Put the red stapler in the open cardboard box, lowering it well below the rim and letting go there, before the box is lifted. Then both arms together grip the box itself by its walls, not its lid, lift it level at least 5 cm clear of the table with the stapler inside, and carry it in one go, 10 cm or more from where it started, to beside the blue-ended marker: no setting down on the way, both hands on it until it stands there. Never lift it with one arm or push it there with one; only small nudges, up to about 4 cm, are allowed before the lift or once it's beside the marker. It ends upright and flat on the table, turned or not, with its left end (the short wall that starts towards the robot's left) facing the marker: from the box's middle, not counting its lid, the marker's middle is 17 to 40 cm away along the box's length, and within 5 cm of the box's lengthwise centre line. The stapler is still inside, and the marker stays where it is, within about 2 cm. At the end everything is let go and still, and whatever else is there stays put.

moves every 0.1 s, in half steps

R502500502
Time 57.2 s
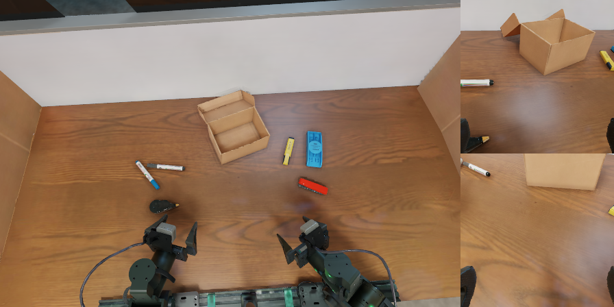C566 R544701284446541574581502558092 L465692288529527592596487474091

R502502502498498500500
R508500508496496498500
R507498510496494496500
R507492510496488496500
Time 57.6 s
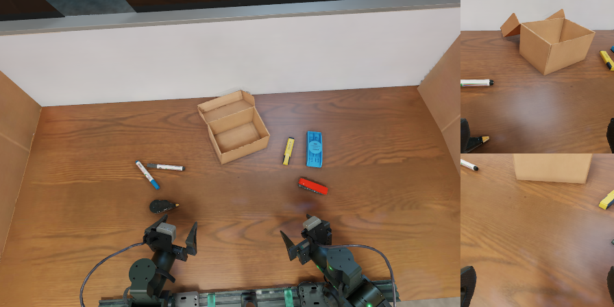C566 R547703286451545575584501555092 L465692288529527592596487474091

R503482512498482498500
R503476514500478498495
R499470514500474498495
R499468516502470496495
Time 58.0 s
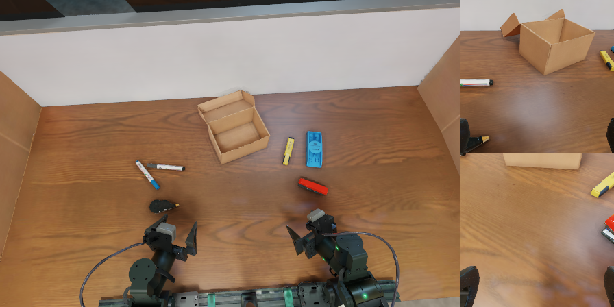C566 R552706290452552570583502556087 L465692288529527592596487474091

R503466522502470494500
R507468526504468494500
R510466533504468492500
R514468535504468492494
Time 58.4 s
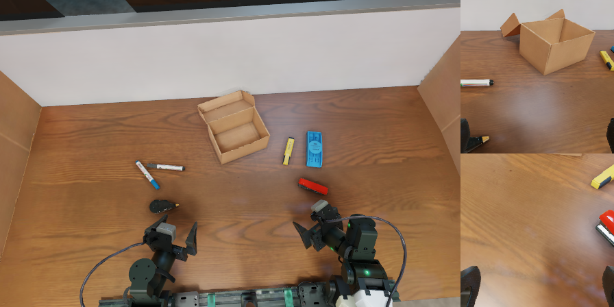C566 R557707294448560562578504562084 L465692288529527592596487474091

R518470539507468490494
R524474541505470488493
R528476542503470488500
R535476550505470486494
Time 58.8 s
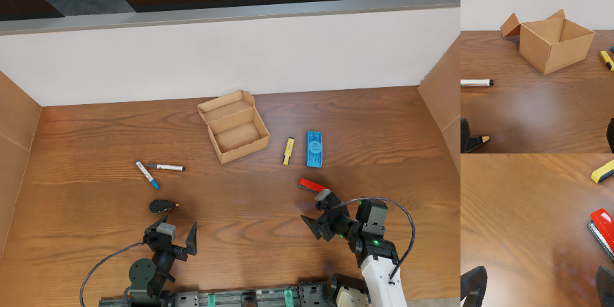C566 R562709299446567550571505570075 L465692288529527592596487474091

R541478556505470484500
R551484563503470480494
R558486565501470476495
R564490570501470474493
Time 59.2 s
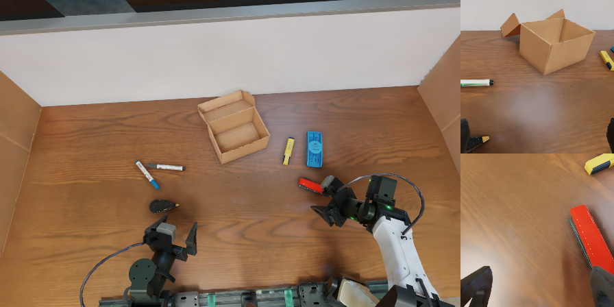C566 R570710307445575537562507578067 L465692288529527592596487474091

R568496570500470472495
R551496553503478478500
R540506546501478478500
R530514542497478480500
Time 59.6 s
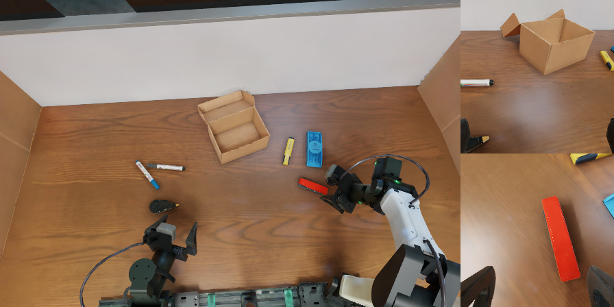C566 R577712314449581528552504585064 L465692288529527592596487474091

R526516541497480482500
R516518533497482484500
R507516526499484486500
R503514524499486488500
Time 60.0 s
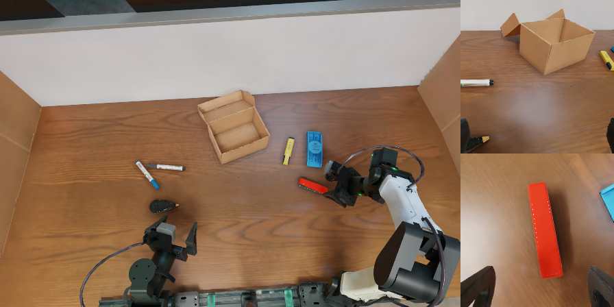C566 R579717318452586520546504589064 L465692288529527592596487474091

R501512522499490490500
R503508522500492492500
R501504522500494492500
R501504522500494494500
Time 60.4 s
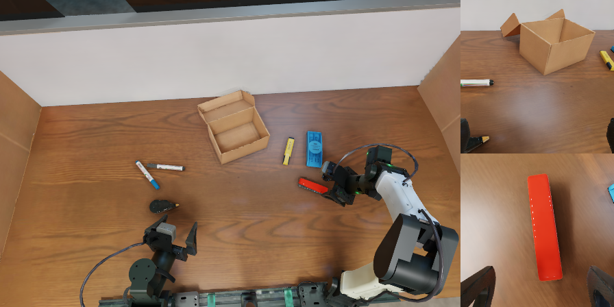C566 R579719318455588516543505590064 L465692288529527592596487474091

R499506522500492494500
R501506520500494494500
R501500518502494496500
R501494518
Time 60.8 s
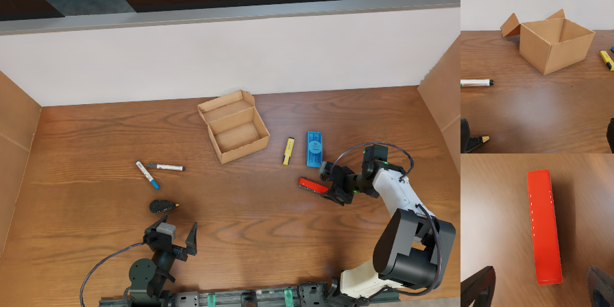C566 R579721319456589513541506591064 L465692288529527592596487474091

R501490518
R501492518
R501492518
R501492518
R499492516
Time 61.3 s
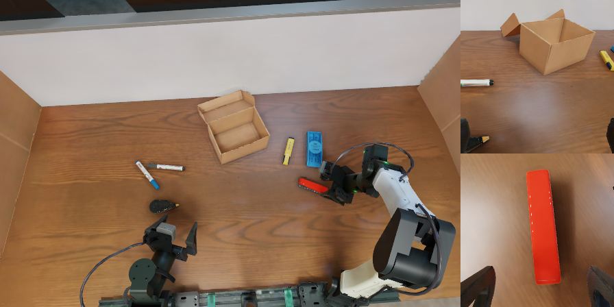C566 R579721319456589513540506591064 L465692288529527592596487474091

R499490516
R499492512
R499494512
R499494512
R499494510
R499494510
R499494510
R499496510
R499496510
R500496508
R498496508
R500496508
R498496508
R498496508
R500496508
R500496508
R500496508
R500496508
R483504513502492498500
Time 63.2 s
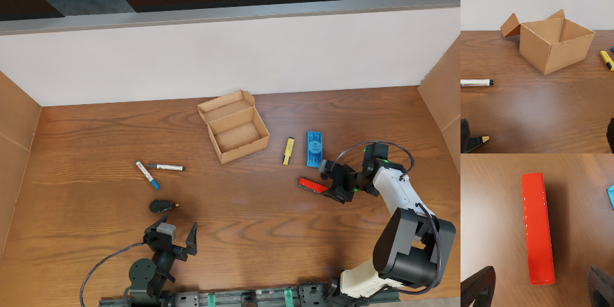C566 R579721320456589514539505592064 L465692288529527592596487474091

R469512516502484498500
R455530514500482498493
R455538510500486498493
R464536504498492500500
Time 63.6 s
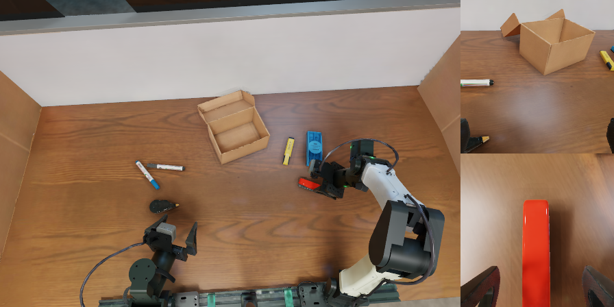C566 R572725324456589512530502595058 L465692288529527592596487474091

R470538492494498502495
R475542485492502502495
R477542481490504501500
R479536481490504501500
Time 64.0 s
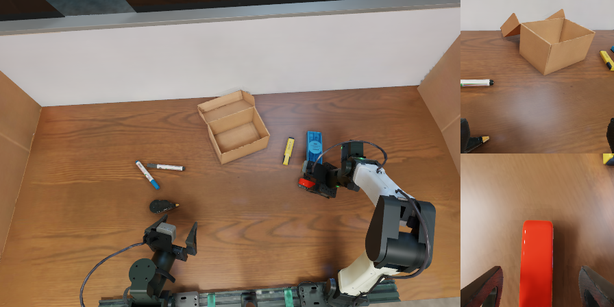C566 R568729325456589511528502596054 L465692288529527592596487474091

R483532481490504501500
R489526481490504501500
R489524483490504501500
R489524485492504502500
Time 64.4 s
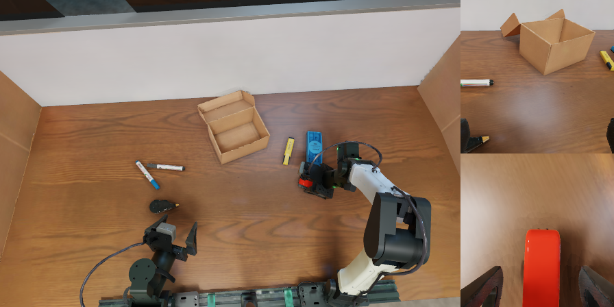C566 R567731324456589510528503596054 L465692288529527592596487474091

R487526487494504502500
R485526487494504502500
R489522483492504502460
R493518482492504502460
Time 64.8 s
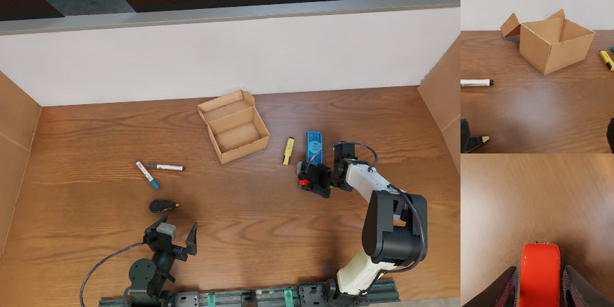C566 R565733325456589510528503596033 L465692288529527592596487474091

R497516482492504502477
R497514482492504500489
R497514482492504500490
R497514482492504500490
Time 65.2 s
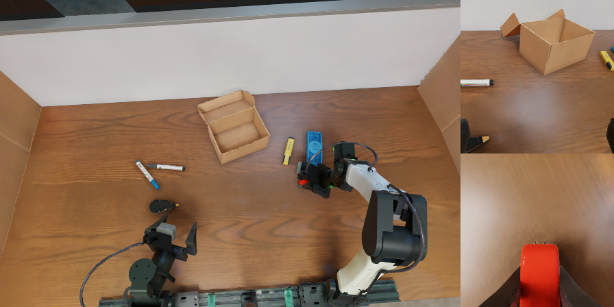C566 R565733325456589510528503596021 L465692288529527592596487474091

R497514482492504500490
R497514482492504500490
R497514484494502500490
R497514484494502502490
R497514482494502502490
R497514482494502502490
R497514482494502502490
R497514482494502502490
R497490490498500500490
R496466498502498498490
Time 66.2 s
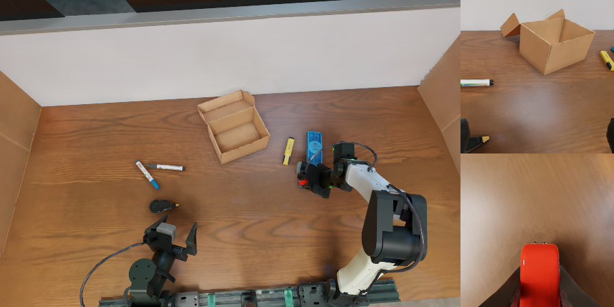C566 R565733325456589510529503596021 L465692288529527592596487474091

R491426512506502498490
R488388527512504499490
R475358555520514501490
R460346566522522503490
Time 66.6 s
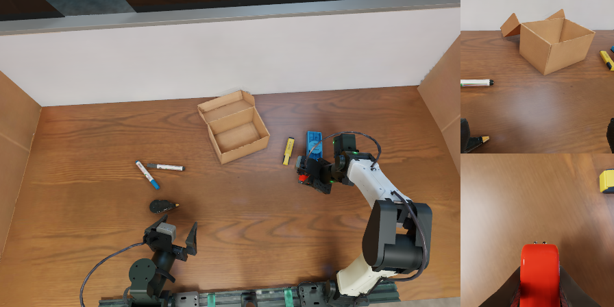C566 R562721327457590510530504595021 L465692288529527592596487474091

R444352565518530507490
R438358563514538509490
R438390563508540508490
R438416563504542508490
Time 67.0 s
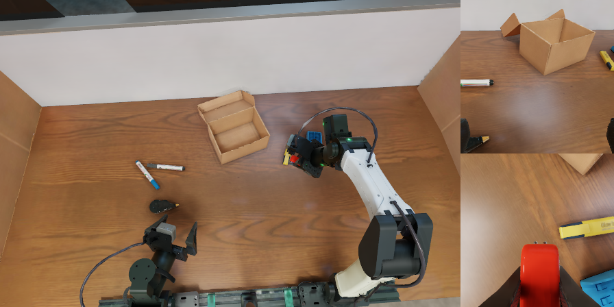C566 R552704336458588520542500591021 L465692288529527592596487474091

R447442557502540508490
R447464557500538508490
R447476561500538508490
R442472569504538506490
